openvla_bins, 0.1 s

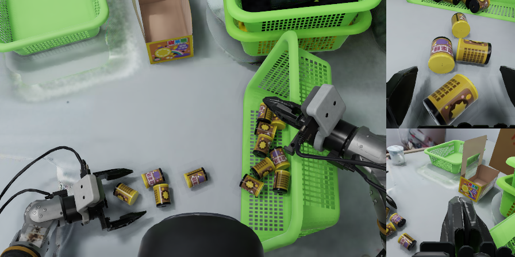R 119 -40 685, -76 -45 46, 60 -77 23, 0. L -114 123 855, 91 -20 36, 35 85 -39, 81. Camera 862, -3 -39 -92

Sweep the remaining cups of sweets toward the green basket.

128 128 128 128 127 128 0 138 128 128 128 126 126 254
